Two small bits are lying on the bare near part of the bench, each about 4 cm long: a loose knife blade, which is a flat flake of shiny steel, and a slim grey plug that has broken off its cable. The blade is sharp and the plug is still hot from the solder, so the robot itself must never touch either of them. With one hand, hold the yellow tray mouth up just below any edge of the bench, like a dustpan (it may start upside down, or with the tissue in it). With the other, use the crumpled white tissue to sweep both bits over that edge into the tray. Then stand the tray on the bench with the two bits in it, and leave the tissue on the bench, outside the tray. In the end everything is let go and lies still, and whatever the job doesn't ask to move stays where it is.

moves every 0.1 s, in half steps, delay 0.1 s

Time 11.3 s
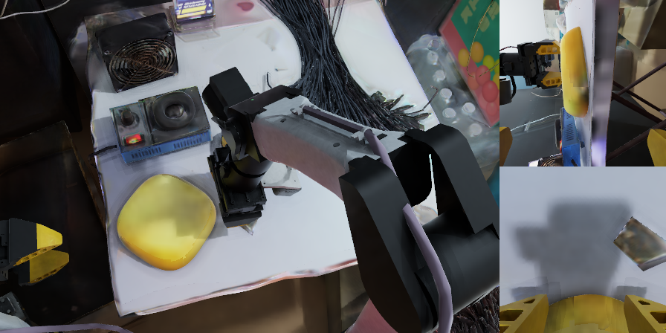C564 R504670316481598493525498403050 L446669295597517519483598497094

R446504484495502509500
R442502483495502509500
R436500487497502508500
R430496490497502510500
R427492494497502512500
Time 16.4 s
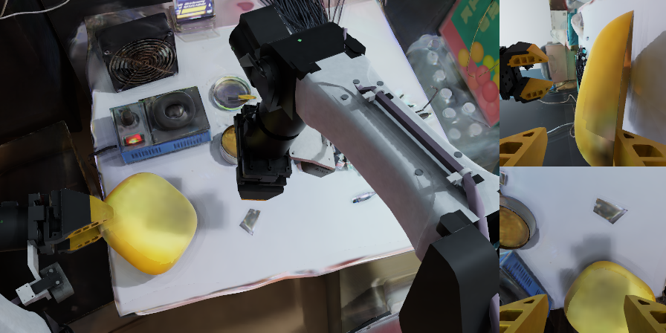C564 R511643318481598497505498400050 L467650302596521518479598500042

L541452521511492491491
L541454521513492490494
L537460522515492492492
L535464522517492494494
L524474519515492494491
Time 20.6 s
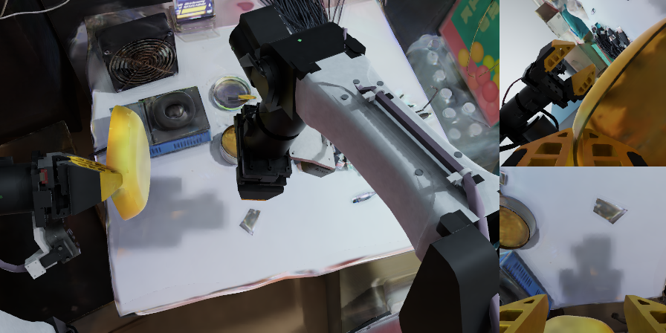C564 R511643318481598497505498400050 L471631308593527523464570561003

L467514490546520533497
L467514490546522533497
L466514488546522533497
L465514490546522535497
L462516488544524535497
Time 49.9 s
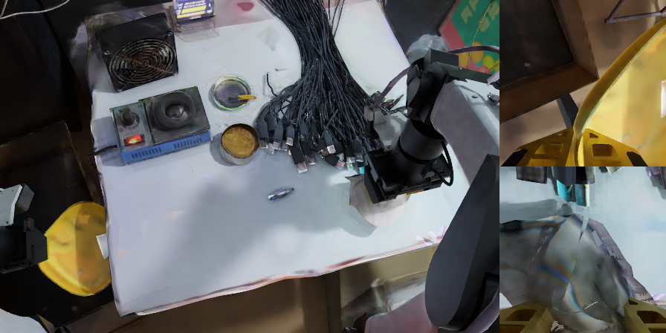C564 R567661318510599492597492524038 L430690298535593510592464516003

R423496493502530482500
R445496492502526484500
R465512496503524488500
R478524499503520490500
R481532496501514490500
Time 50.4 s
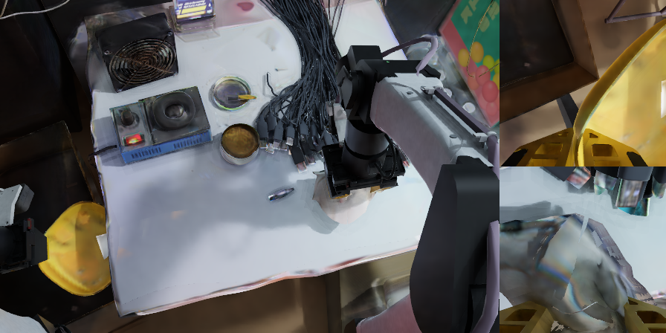C564 R553661319518598491598483513038 L430690298535593510592464516003

R483534494499512492500
R488526487497508494500
R496526486498506496500
R500524486
R502526486
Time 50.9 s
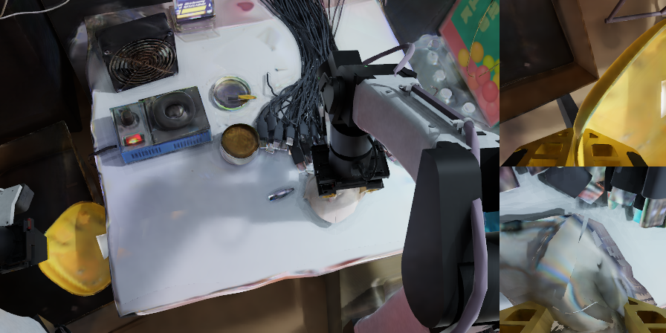C564 R551665320520598492598480508038 L430690298535593511592464516003

R504528483
R504528485
R504526483
R502520484
R502514484
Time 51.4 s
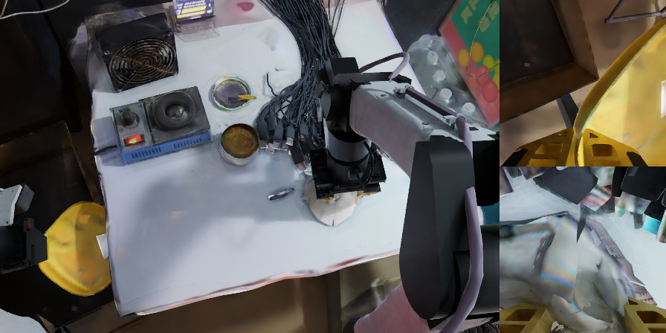C564 R551668320521598492598480507038 L430690298535593511592464516003

R502512486
R502512486
R502512486
R502510486
R501508488
R501506490
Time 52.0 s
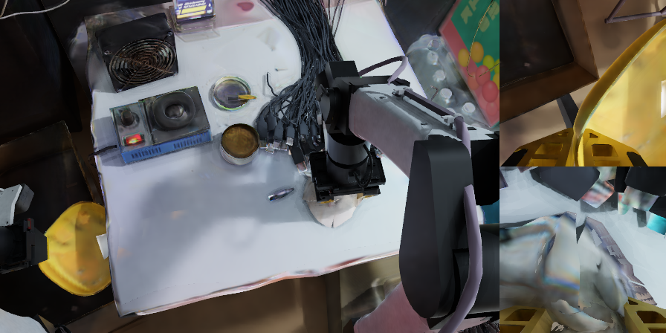C564 R551669320521597491598480507038 L430690298535593511592464516003

R501504490
R501504490
R503504492
R485504490
R468502488
R452500485
R436500487496500502500
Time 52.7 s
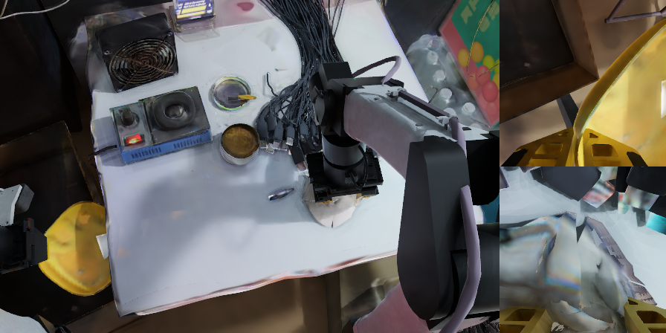C564 R551669319525597492597476508038 L430690298535593511592464516003

R420502491497494508500
R415502498497490508500
R410500506497480512500
R405500511498472514500
R409500512498466516500
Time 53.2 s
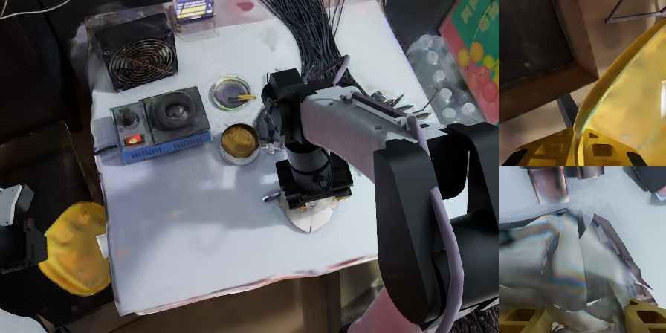C564 R540669318530595494594471518038 L430690298535593511592464516003

R413500514498466516500
R423498513496468517500
R429498512496474517500
R435498510496480517500
R440498507498484516500
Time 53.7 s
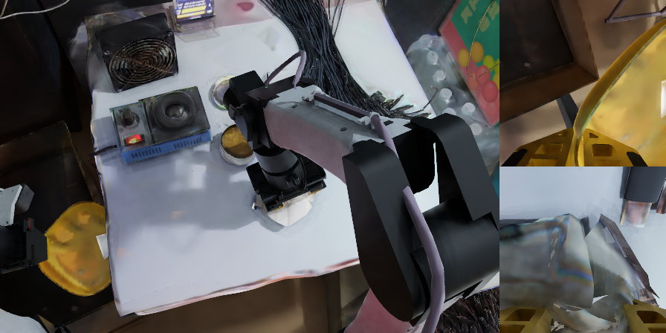C564 R531669319531595498590471534038 L430690298535593511592464516003

R442498505498486514500
R444496504496488515500
R446498504496490515500
R446498504498490514500
R452498503498492516500
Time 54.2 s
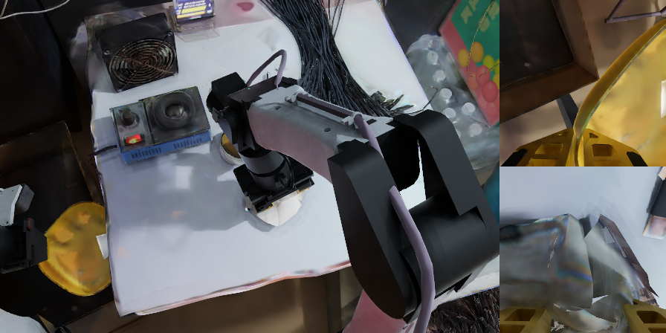C564 R526669319531595500587471540038 L430690298535593511592464516003

R456498503498494516500
R462498504496496515500
R464498504498496514500
R464498506498496514500
R500500500500500500500
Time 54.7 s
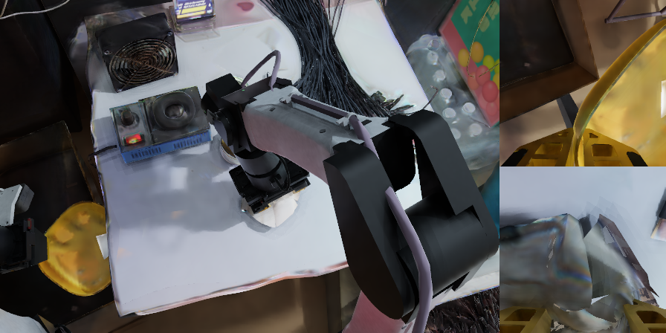C564 R525669319531595500587472541038 L430690298535593511592464516003

R500500500
hold
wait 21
R486500502500494504500
R472500501499486506500
R450500502497476508500
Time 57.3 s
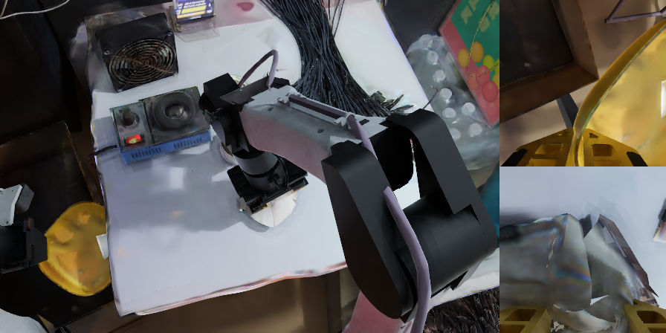C564 R524669319531595501586472542038 L430690298535593511592464516003

R430500504495468513500
R411500500496466515500
R405500493495468513500
R400500485495476513500
R401500479495484511500
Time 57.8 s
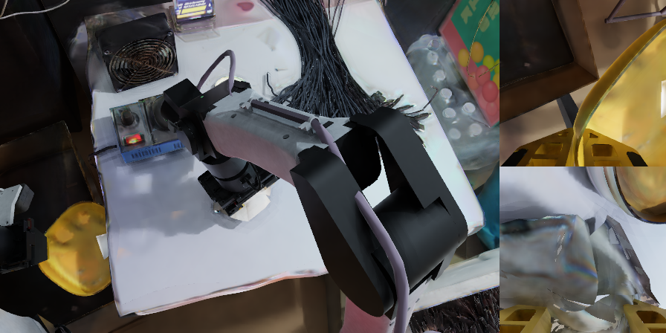C564 R512669319529595506577473557038 L430690298535593511592464516003

R404500473495492509500
R406502471495498509500
R406502471497502510500
R404502471497504510500
R402502469495504511500
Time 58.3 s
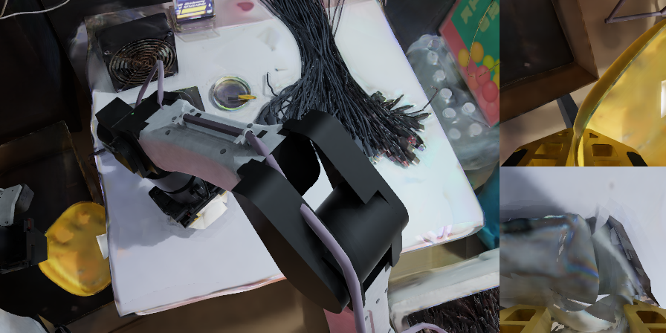C564 R494669314529595508572473564037 L430690298535593511592464516003

R404502469495504509500
R412502470495506509500
R420502473497506508500
R429502476497506510500
R435502477497506508500
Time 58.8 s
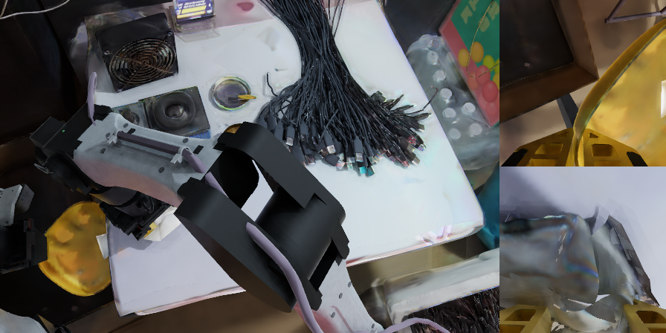C564 R478669310528596509572473564037 L430690298535593511592464516003

R439502479495504509500
R441502479495504507500
R439502479495504507500
R439502479497504506500
R456504485497504508500
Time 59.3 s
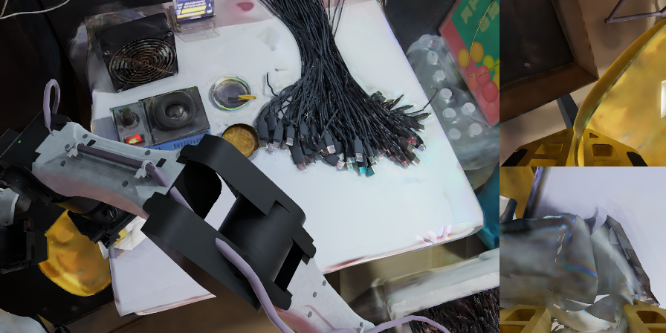C564 R468669307528596508572473564037 L430690298535593511592464516003

R473504489497502508500
R489480495497502506500
R498456500497502506500
R517436508492508519500
R538426518490514531500
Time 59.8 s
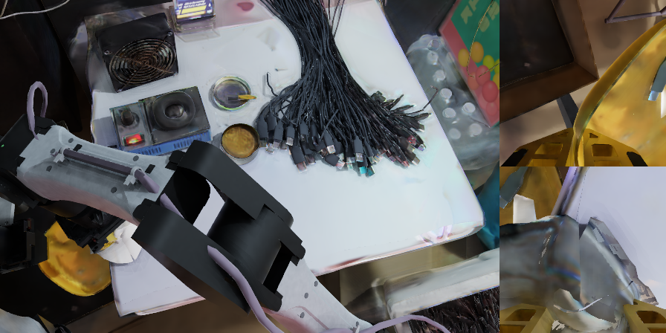C564 R465669304527596505573476563037 L430690298535593511592464516003

R553420524488518540500
R558422530489518542500
R538448516493510529500
R520474502496502517500
R508488499499498508500
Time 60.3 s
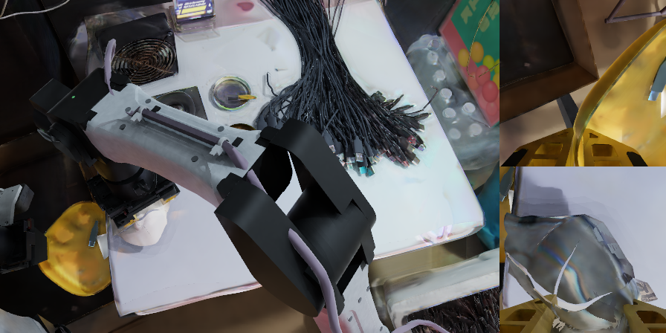C564 R475659308509599496584494555037 L430690298535593511592464516003

R506488499501498506500
R500500500500500500500
hold
hold
hold
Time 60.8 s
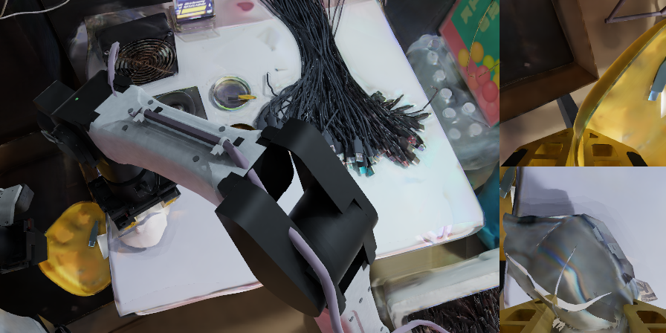C564 R474660308509599494583496555037 L430690298535593511592464516003

R500496502
R500496502
R500496502
R500496502
R500496502
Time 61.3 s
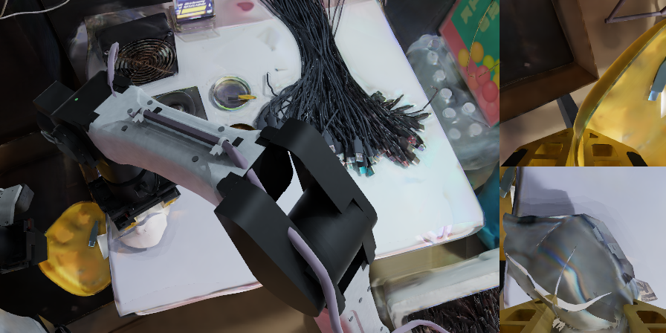C564 R474660308509599494583496555037 L430690298535593511592464516003

hold
hold
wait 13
R521498504 L479500496
R541498503500504502500 L459500491
R569498502500506502500 L441498491
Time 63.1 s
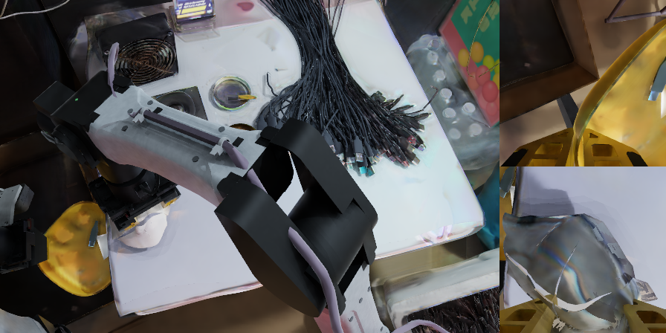C564 R475660307509599494583496555037 L430690298535593511592463516003

R587498506500508502500 L434500489
R585500506 L440502489
R585502502500504500500 L453484491
R589506502500502500500 L463466492
R593506501498502500500 L467454496
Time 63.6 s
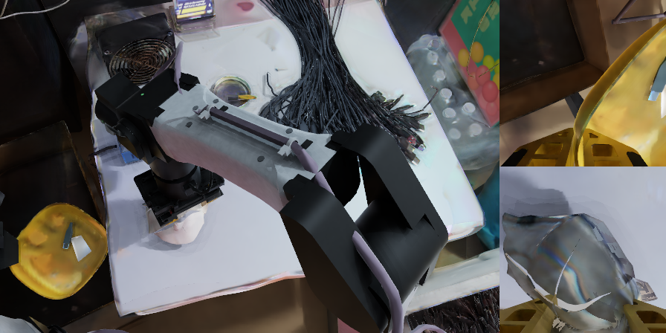C564 R491659309506600495587497548037 L420688296536593511591462517003

R591504504500502500500 L468434500503502506497
R589506502500502500500 L470416503505502509497
R589508500500502500500 L473408507505502509497
R564508499 L473434509505500509497
R564508499498498500500 L497448510505500509497
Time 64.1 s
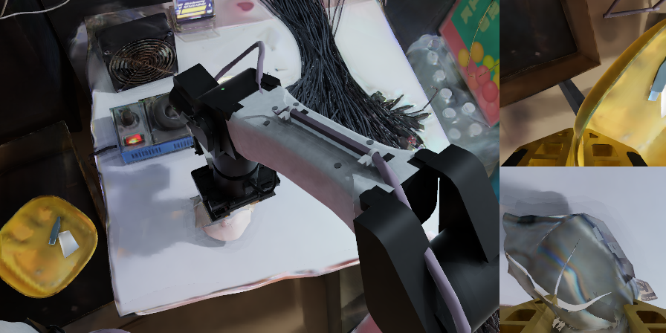C564 R508658310504600495591498542037 L419674295538592509591461516003

R574510498498498500500 L523452507503500506497
R588508498498500500500 L541444507
R578512497500498500500 L564464511
R566516496500496500500 L580486509
R560522495498496498500 L593500505498494496497
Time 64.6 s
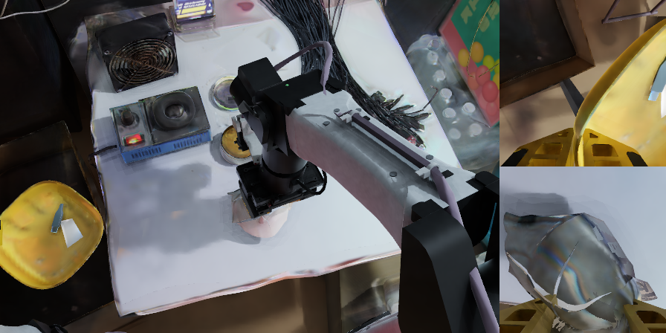C564 R522658311503600495593499538037 L425665297534594511593465513003

R543518493 L565502505498492496497
R529528493498494498500 L563500507498490496497
R523536493498494498500 L570502510500490496497
R525544491496496498500 L587500508500492496497
R521536490496496496500 L563498505498490496497
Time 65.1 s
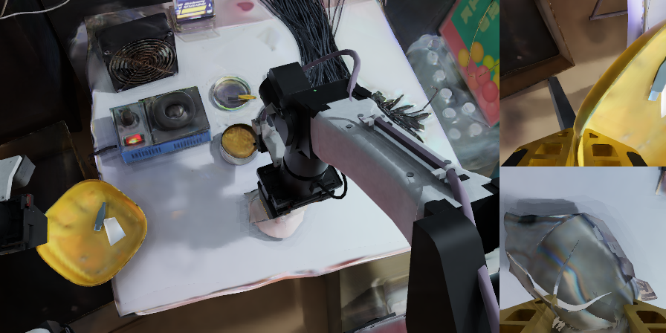C564 R528662313502600497593500537037 L440665299534594510593465512003

R517538486494496497500 L563500505498488496497
R515540486492496497500 L571504506498490496497
R514546484491496495500 L587502506495490494497
R514540482491496495500 L563502503495488494497
R514532482489498495500 L559506503494486497497
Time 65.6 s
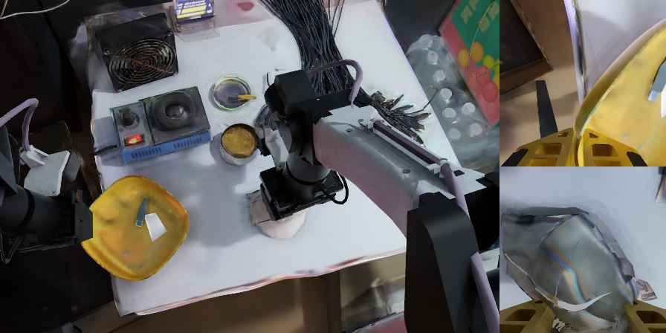C564 R529666313501600498592500538037 L455664301534594511593465510003

R512524484491498495500 L565512503494488499497
R513522486492498497537 L552528498494490501497
R513520486494498497537 L525544493493486505497
R513496486494498497519 L505544489491488505497
R509470487494498497500 L499540488491490505497
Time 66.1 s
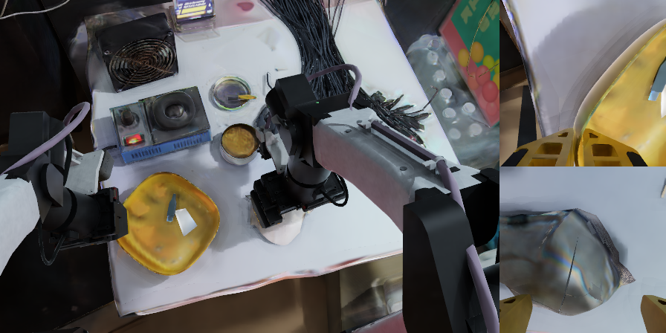C564 R530667312501600497592500538073 L465668303533593513593465512003

R506438495 L497530488490494503497
R498412516506498501500 L497520488492496503497
R495400527514498502500 L497514490494498503497
R497406525514498502500 L497512492494498503523
R498414518510500503500 L499512492494498503523
